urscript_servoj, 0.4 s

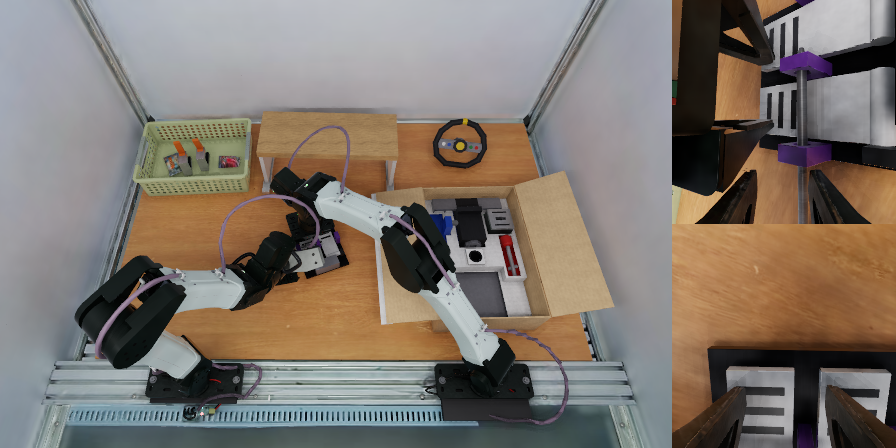R joints 49 139 119 -58 5 28, 353 75 29, 19 9 -98, 35 -94 -1, 43. L joints -41 86 26 16 -17 45, 295 114 48, 71 -24 -66, -70 -28 -66, 28. Camera -167 3 961, 50 0 -86, 0 -100 0
servoj([0.8523, 2.4321, 2.0687, -1.0118, 0.0926, 0.4839]) # right
rq_move(135) # right
servoj([-0.7160, 1.4943, 0.4566, 0.2792, -0.2912, 0.7908]) # left
rq_move(176) # left

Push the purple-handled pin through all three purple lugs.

servoj([0.8493, 2.4437, 2.0555, -1.0163, 0.0871, 0.4909]) # right
rq_move(134) # right
servoj([-0.5477, 1.1449, 0.2411, 0.1183, -0.1867, 0.9034]) # left
rq_move(174) # left
